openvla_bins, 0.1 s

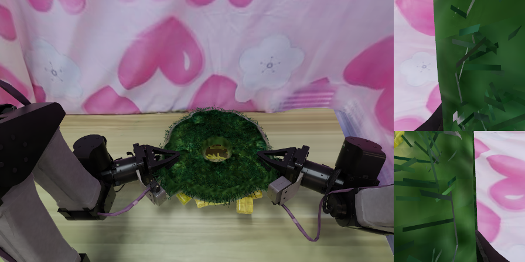R 155 64 525, -82 -29 50, -12 -77 -63, 16. L -55 65 543, 93 -23 27, -4 69 72, 14. Camera 578, -4 -54 -84

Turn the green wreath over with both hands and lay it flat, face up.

128 128 127 122 125 129 31 128 128 126 125 130 127 27
